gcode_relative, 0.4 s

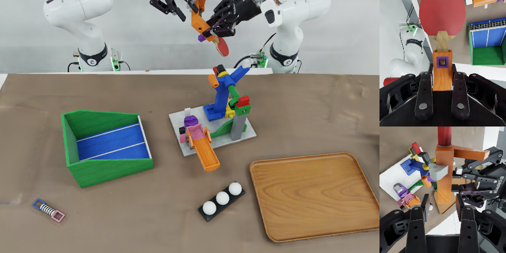R 291 -19 400, 18 63 -76, 13 75 65, 42. L 296 37 351, -13 -73 -67, 99 -5 -14, 31. Camera 1030 -45 896, -58 3 -82, 2 100 2

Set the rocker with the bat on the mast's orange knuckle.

T1 G91 G1 X5.6 Y16.2 Z-18.6 A0.0 B0.0 C0.0 S41.7
T2 G91 G1 X0.0 Y0.0 Z0.0 A0.0 B0.0 C0.0 S0.1
